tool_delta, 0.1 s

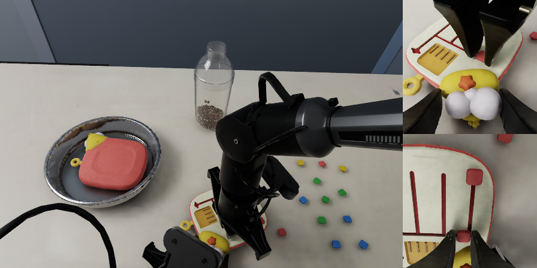R 74 469 208, 0 100 -4, 43 -3 -90, 13. L 34 484 171, 44 53 73, 85 0 -52, 56. Camera 509, 3 73 68, 100 -4 0

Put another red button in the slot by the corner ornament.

R502501503499500500487 L499502499501499500460
